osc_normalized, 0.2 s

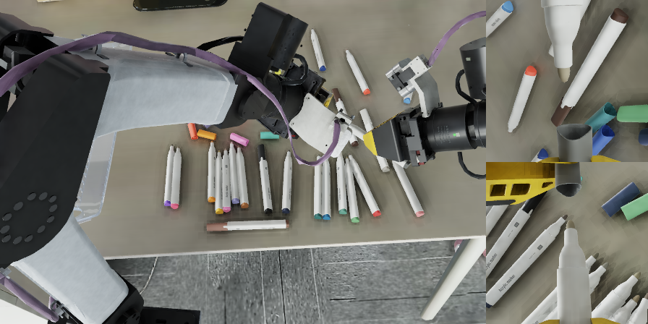R 282 -29 102, 25 76 -60, 70 -57 -42, 11. L 336 50 100, 44 -57 -69, -54 45 -71, 11. Camera -79 110 606, 52 8 -85, 8 -100 -4

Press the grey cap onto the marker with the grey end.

[-0.005, 0.002, 0.000, 0.004, 0.005, 0.008, 1.00, 0.006, 0.003, 0.002, 0.001, -0.007, 0.007, 1.00]
